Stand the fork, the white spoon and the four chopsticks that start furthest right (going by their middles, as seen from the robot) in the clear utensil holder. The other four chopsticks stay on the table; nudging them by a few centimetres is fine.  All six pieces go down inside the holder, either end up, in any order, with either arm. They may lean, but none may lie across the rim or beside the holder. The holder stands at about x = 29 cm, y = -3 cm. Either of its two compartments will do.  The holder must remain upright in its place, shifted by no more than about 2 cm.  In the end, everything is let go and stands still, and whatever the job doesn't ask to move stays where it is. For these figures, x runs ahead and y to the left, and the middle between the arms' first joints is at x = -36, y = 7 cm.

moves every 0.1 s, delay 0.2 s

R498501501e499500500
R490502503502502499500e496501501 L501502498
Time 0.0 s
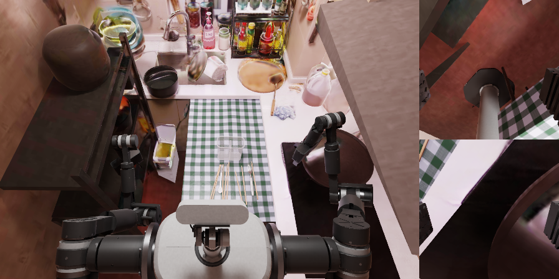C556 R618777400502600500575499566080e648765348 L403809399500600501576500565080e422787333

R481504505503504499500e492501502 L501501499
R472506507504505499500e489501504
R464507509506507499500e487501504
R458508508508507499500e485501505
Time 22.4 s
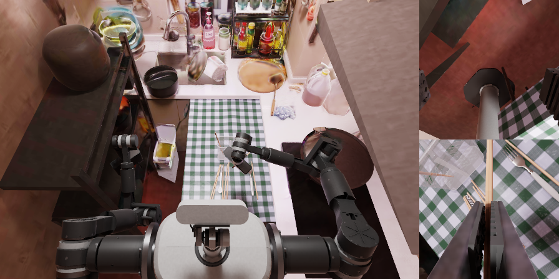C556 R541789400509592538571521432004e619738371 L403809399500600501576500565080e422787333

R488454503493505511500e495484505
R493472501497503506500e497491503
R498489501e498496501
R500498500
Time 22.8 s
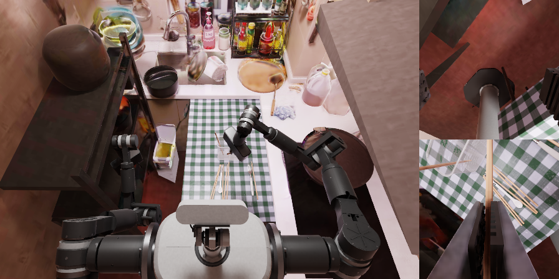C556 R533763402492597523555524420004e616729374 L403809399500600501576500565080e422787333

hold
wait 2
R496497505499502503500e498501500
R485491518496509510500e494502500
R475483534492517518500e489504500
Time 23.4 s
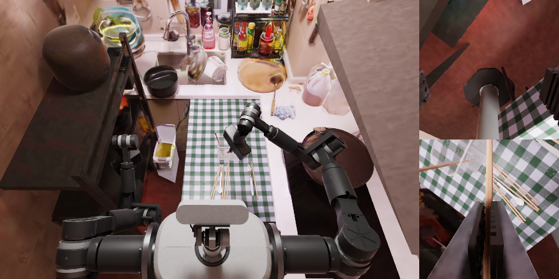C556 R533761403491597523553525419004e615728374 L403809399500600501576500565080e422787333

R471478548488523524500e485506500
R473477555485526526500e483506499
R479479556484527526500e482506499
R485484551484525524500e485506499
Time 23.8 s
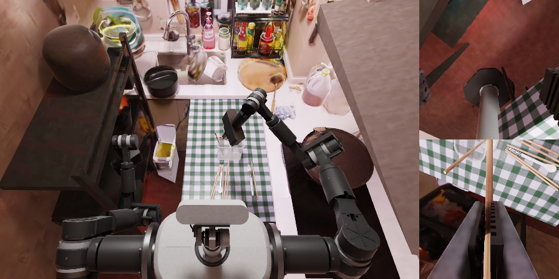C556 R523753420468593517521524405004e611730374 L403809399500600501576500565080e422787333

R491491540486519519500e488505499
R496496524491511512500e493503499
R499499508497504505500e498502500
hold
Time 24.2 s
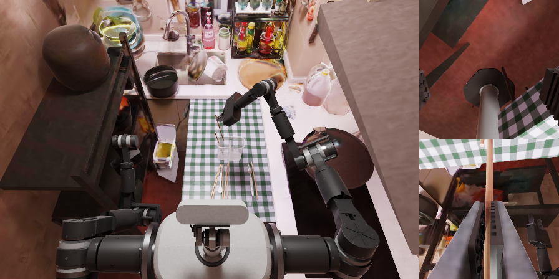C556 R517747439445582513484505401004e605731374 L403809399500600501576500565080e422787333

hold
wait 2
R503525504e504513496
R511583507e513545484
R520626501e520567471
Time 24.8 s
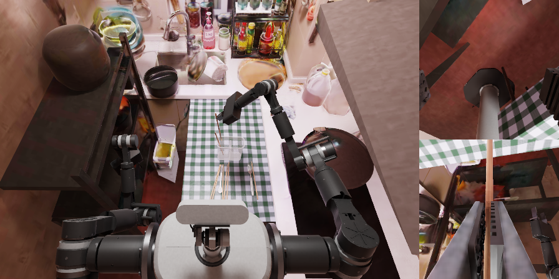C556 R516748441442581513482503402004e606735373 L403809399500600501576500565080e422787333

R521610493e518556472
R511553492e508525486
R503513497
hold
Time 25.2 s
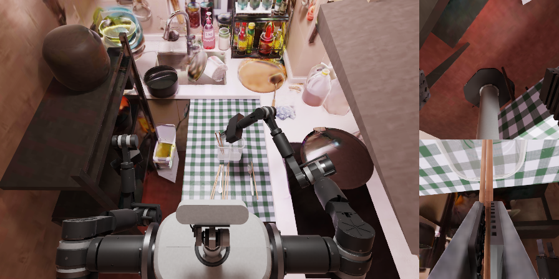C556 R523788441443581512482502402004e611754364 L403809399500600501576500565080e422787333

hold
hold
R500500500500500500515
R500500500500500500515
R500500500500500500505
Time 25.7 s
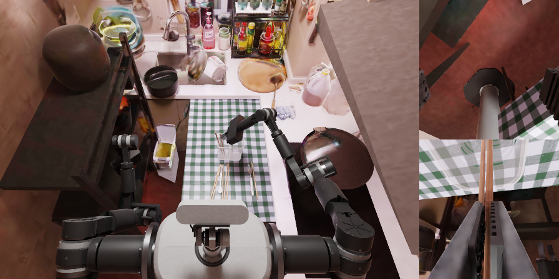C556 R523790440443581512481502402009e612755364 L403809399500600501576500565080e422787333

hold
hold
hold
R504496500
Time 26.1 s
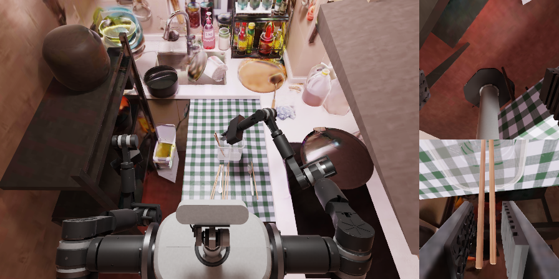C556 R523790440443581512481502402019e612755364 L403809399500600501576500565080e422787333

R508491500
R509490498
R508490497
R504490494
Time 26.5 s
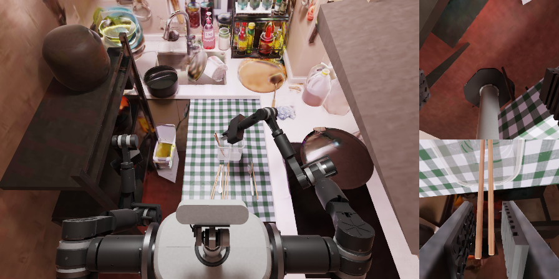C556 R524787440442581512482502402019e613754364 L403809399500600501576500565080e422787333

R502490492
R501490491500500499495
R501490491500500500495
R501490491
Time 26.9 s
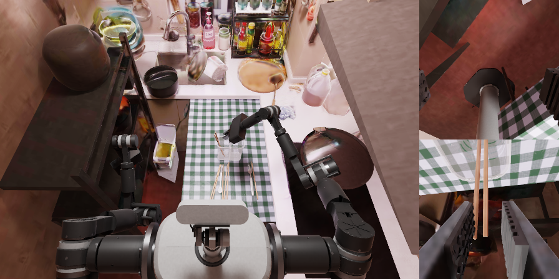C556 R526783438442581512482502402019e615754364 L403809399500600501576500565080e422787333

R501491490
R501495495
R501500499
hold
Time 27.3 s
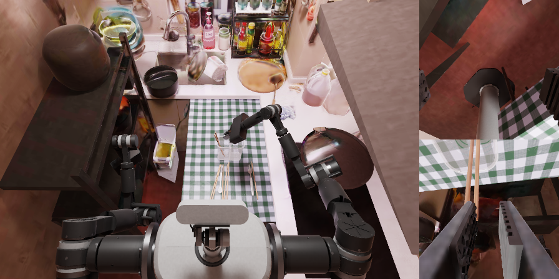C556 R526778434442580513482502402015e617754364 L403809399500600501576500565080e422787333

hold
R502503499501499498500e501500500
R506510496504495496500e504502498
R511519492508491492500e510506495
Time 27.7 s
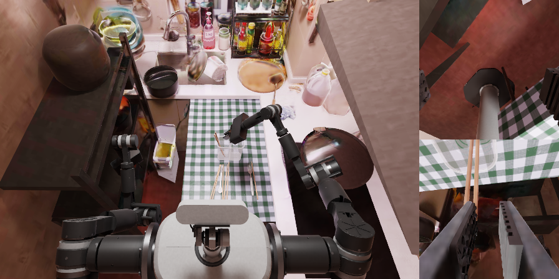C556 R526778434442581513482502402015e618755363 L403809399500600501576500565080e422787333

R518528487511487488500e515508492
R523535482512483486500e519511490
R528541477514479483500e523513487
R532544472515475481500e526513484
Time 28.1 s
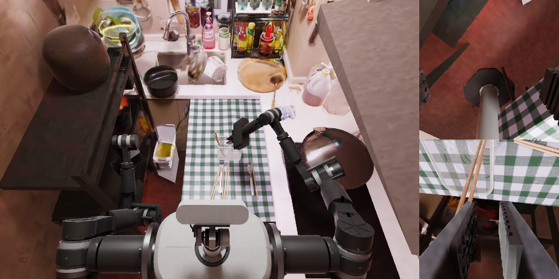C556 R532787430452586515500518402015e622757361 L403809399500600501576500565080e422787333

R534546468514473480500e528513483
R535546464513471479500e529512481
R536544459512469479500e529512479
R535540457511467479500e530511478
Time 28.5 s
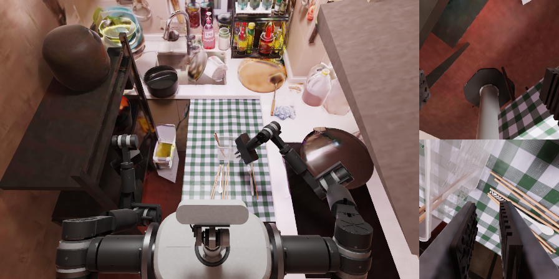C556 R545805418471593521545533417015e633762354 L403809399500600501576500565080e422787333

R534537455509467480500e529509478
R531532454507468482500e528506479
R528528454505470484500e527505479
R525523457504473486500e524504481
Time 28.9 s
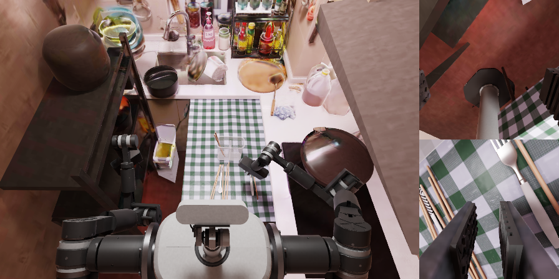C556 R558819402487596527584525451015e644766347 L403809399500600501576500565080e422787333

R521518461503476488500e521502483
R517513468502480491500e517501486
R512509476501486494500e512501490
R508505486501493496500e507500494
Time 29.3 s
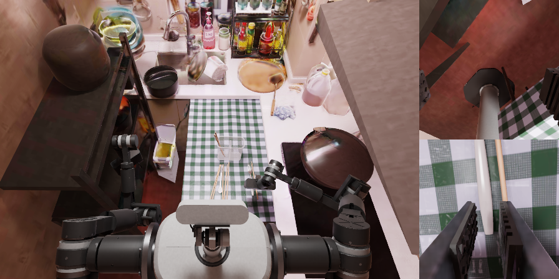C556 R569830383497595530600505496015e654768339 L403809399500600501576500565080e422787333

R503502495e502500498
hold
hold
hold
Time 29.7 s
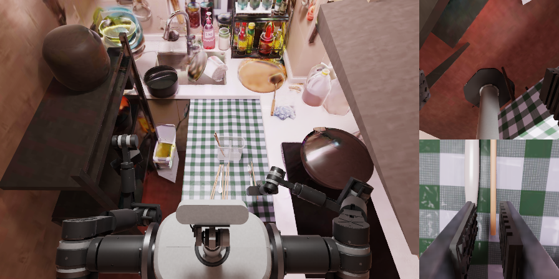C556 R571831378498595531600500506015e657768336 L403809399500600501576500565080e422787333

hold
R501505499
R502510498
R502508498
R502507498e504492505
R502509498e505490507
R504506500
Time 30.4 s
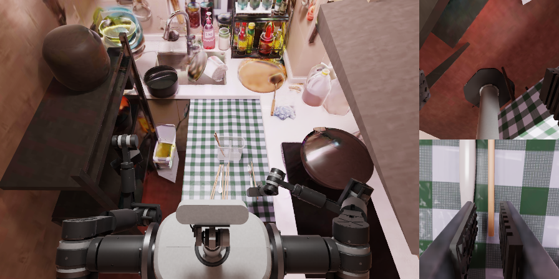C556 R572835377498595531600500506015e657768335 L403809399500600501576500565080e422787333

R502506500
R500508500
R500508499e501495505
R500506499e501492507
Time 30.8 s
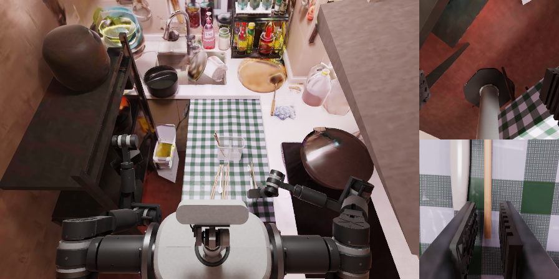C556 R573837377498595531600500506015e658766336 L403809399500600501576500565080e422787333

R501504502
R500504501
R500503500
R500501500499500500495
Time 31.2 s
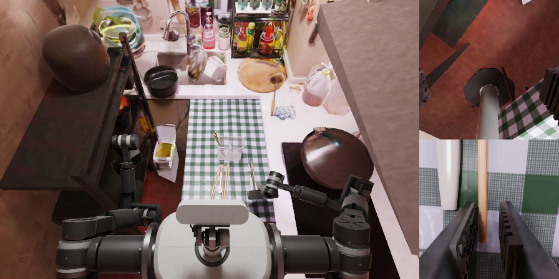C556 R574841377499595531600499506015e659765337 L403809399500600501576500565080e422787333

R500500500500500500495e501495505
R500500501500500500494e501495504
R500500501500499500494
R500500500500500500495
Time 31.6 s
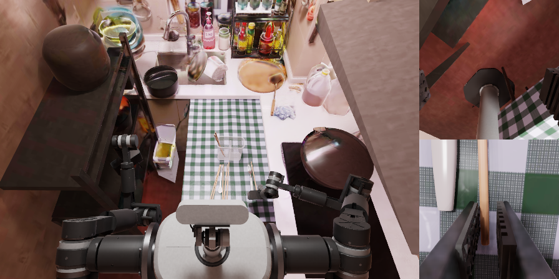C556 R574842377499595531600499506009e659764338 L403809399500600501576500565080e422787333

R500500499500500500495
hold
hold
hold
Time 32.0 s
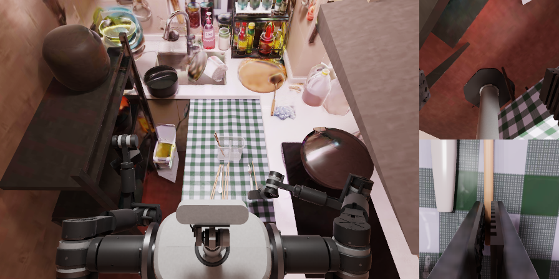C556 R574841377499595531600499506004e659764338 L403809399500600501576500565080e422787333

R500495500500500500505
R500490500
R500488501
R500488501e501487511
R500493501e501489509
R501497502
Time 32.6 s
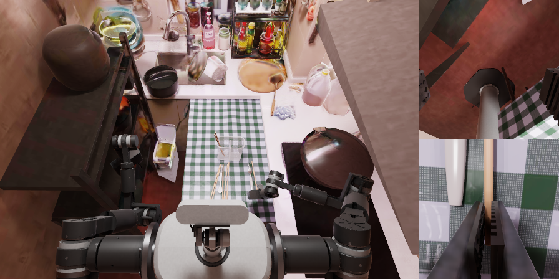C556 R573839376498595530600499507005e659763339 L403809399500600501576500565080e422787333

hold
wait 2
R496496505500503501500e497500502
R487485518499510505500e491500507
R474471534498518511500e483500513
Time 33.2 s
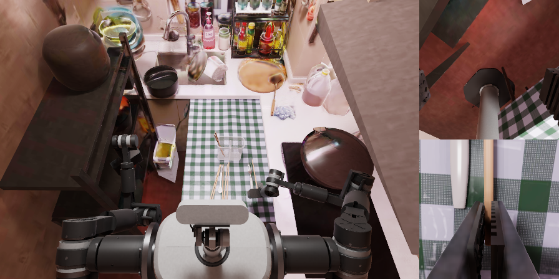C556 R573836377499595530600500506005e659760342 L403809399500600501576500565080e422787333

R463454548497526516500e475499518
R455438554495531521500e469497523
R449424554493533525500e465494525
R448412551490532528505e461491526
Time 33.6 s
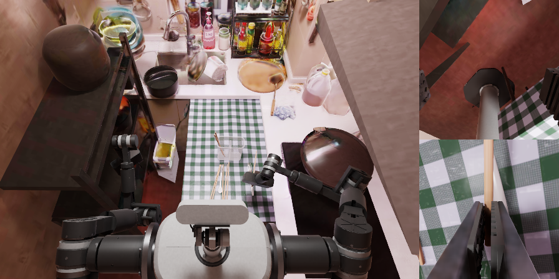C556 R562822392490596527595517473003e651760348 L403809399500600501576500565080e422787333

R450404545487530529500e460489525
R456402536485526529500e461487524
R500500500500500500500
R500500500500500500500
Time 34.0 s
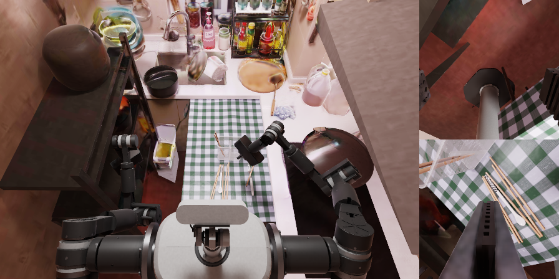C556 R544790410468592522563538432000e638757357 L403809399500600501576500565080e422787333

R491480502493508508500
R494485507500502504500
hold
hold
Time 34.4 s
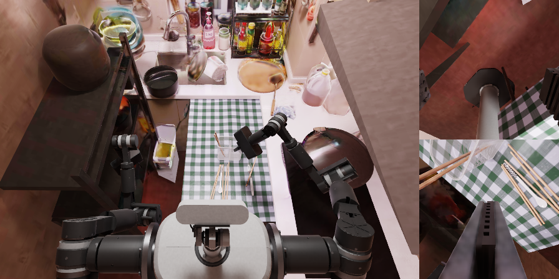C556 R539778414459589521551541424000e633755359 L403809399500600501576500565080e422787333

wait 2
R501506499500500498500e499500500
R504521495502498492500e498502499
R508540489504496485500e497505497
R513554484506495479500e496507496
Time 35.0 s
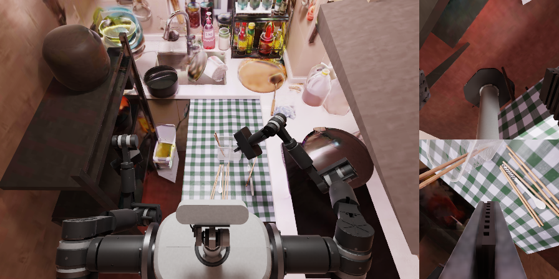C556 R540781414462590521552540425000e633756359 L403809399500600501576500565080e422787333

R518561481508493476500e495508495
R521561479510490474500e495509494
R525555479512489472500e494509494
R524546481513488474500e494509494
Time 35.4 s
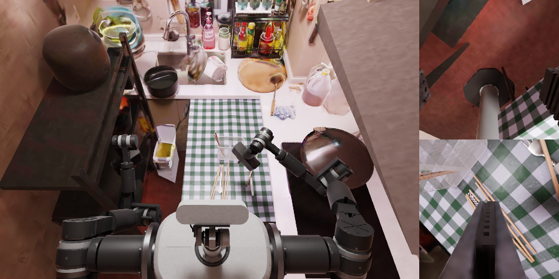C556 R546801409486595528567530432000e632758358 L403809399500600501576500565080e422787333

R521536483513486476500e495508495
R518527485513487479500e496507495
R512518488511488484500e497506496
R507511491508490488500e498504497
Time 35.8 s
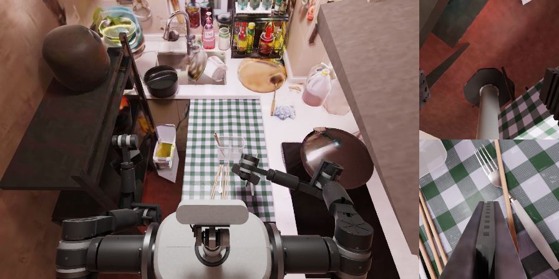C556 R558822402519585550587509452000e630762355 L403809399500600501576500565080e422787333

R504507494505494493500e498502499
R500503497502498498500e499501500
hold
hold
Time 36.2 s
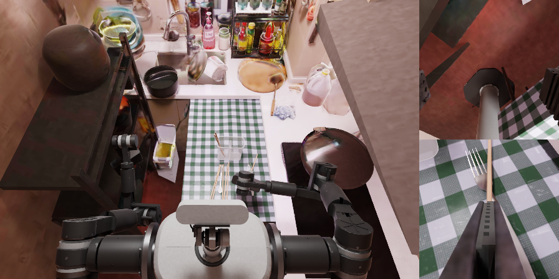C556 R561826399525575561593499463000e629764354 L403809399500600501576500565080e422787333

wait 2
R500505499500500500516
R500510499500500500516
R501512499500500500505
R501513499
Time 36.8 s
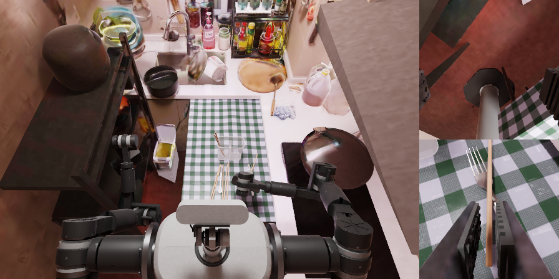C556 R561827398525575561593499463013e629764354 L403809399500600501576500565080e422787333

R500508499
R500507499
R500509500
R501508499
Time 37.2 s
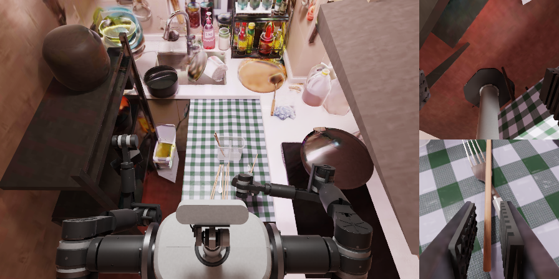C556 R561831398525575561593499463016e628766352 L403809399500600501576500565080e422787333

R501507499
R500507500
R500507500
R500506499
